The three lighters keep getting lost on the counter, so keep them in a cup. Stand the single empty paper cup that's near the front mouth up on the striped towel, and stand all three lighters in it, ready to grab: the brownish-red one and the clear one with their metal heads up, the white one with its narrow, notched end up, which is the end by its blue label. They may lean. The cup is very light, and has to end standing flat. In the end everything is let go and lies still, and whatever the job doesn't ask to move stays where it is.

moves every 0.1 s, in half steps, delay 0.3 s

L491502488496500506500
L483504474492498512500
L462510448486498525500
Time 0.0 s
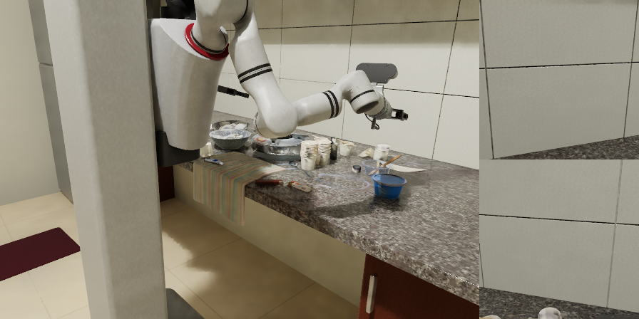C518 R614556513554529579583498444063e519542431 L508555636587527541543500409063e418544552

L447518426477498535500e450492505
L433524413474496543500e444484522
L421530405474496549500
L422532402474496549500
L427528404474494547500
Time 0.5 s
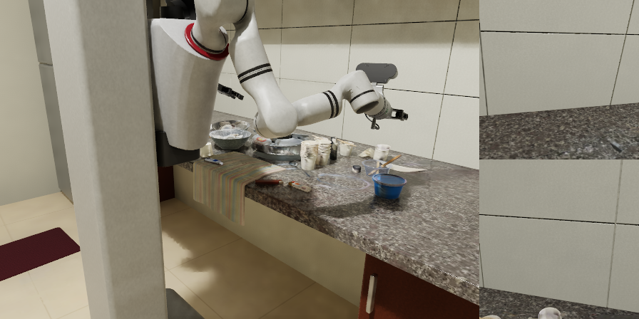C518 R614556513554529579583498444063e519542431 L500557622579549537546493411063e413543553

L430528405475494546500
L431528407477496546500
L430532405474494549500
L430534401473494552500e510434584
L435532414478496548500
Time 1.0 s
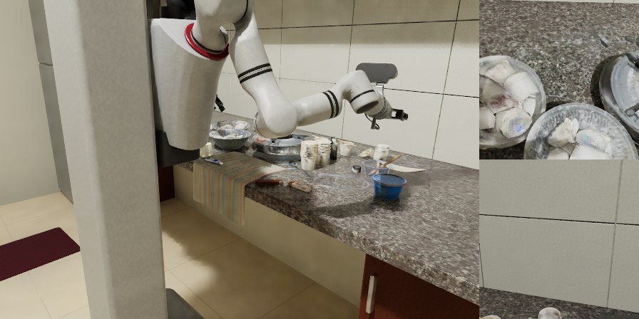C518 R614556513554529579583498444063e519542431 L480566596547585522556491417063e412537566

L435532429480496547500
L460522449485496534500e524462533
L477514470491500521500
L491506488497500508500
L498502494
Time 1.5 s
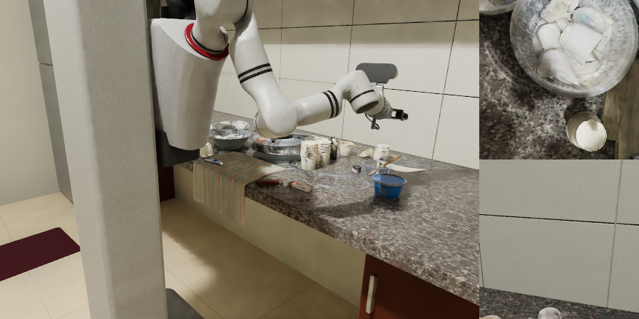C518 R614556513554529579583498444063e519542431 L463575573507600503565498424063e418525581

Le498492505
Le498492505
hold
hold
hold
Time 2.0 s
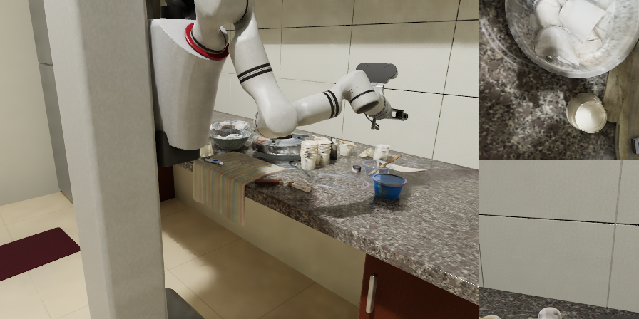C518 R614556513554529579583498444063e519542431 L461576570500600500566500424063e420523583

L506508504
L512518508
L523540519e491486510
L533558523e494486511
L531560529
L529558523
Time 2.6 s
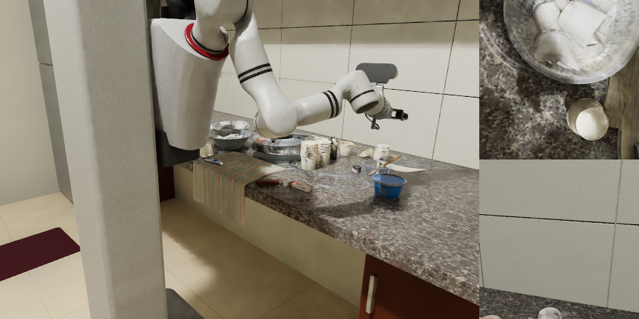C518 R614556513554529579583498444063e519542431 L463579571501600500565500424063e420523583

L517550510
L508544503
L502532499499500503495
L499520498499500503495
L502508499500500500494
